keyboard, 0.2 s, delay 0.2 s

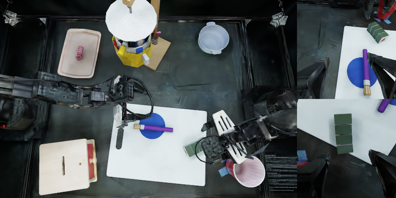R 213 626 12, -30 95 -13, -40 -1 92, 67. L 5 580 126, 89 46 2, 5 -7 -100, 67. Camera 721, 1 97 24, 100 -1 0

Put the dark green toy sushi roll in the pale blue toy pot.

R> a1 f4 s2
